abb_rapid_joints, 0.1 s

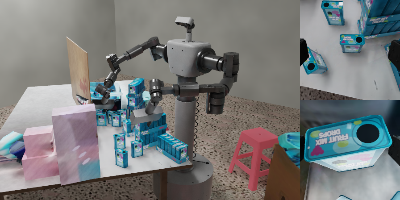R joints -22 85 2 -47 42 110 147, 540 -427 85, -4 -72 -70, -97 19 -14, 94. L joints 3 59 -1 -62 -127 74 75, 580 266 241, -10 -64 -76, -99 16 -1, 94. Camera 1334 1479 922, -53 -78 -34, -83 56 0
T_ROB_R: MoveAbsJ [-22.3,85.1,2.5,-47.4,41.8,109.8,147.1], vmax, fine, tool0;
T_ROB_R: g_MoveTo 94.0;
T_ROB_L: MoveAbsJ [3.0,58.8,-0.5,-62.2,-126.8,74.1,74.5], vmax, fine, tool0;
T_ROB_L: g_MoveTo 93.8;

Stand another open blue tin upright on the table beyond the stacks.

T_ROB_R: g_MoveTo 92.9;
T_ROB_L: g_MoveTo 94.0;
